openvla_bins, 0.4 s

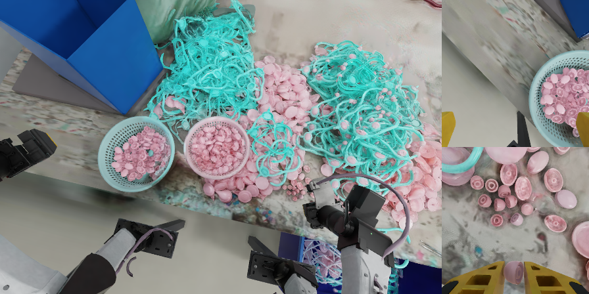R 283 184 644, -4 -2 100, 98 -22 3, 13. L -434 21 455, -24 -13 96, 84 -53 14, 94. Camera 752, 0 -28 -96

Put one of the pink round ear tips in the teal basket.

128 128 128 128 128 129 21 128 128 128 128 128 128 255
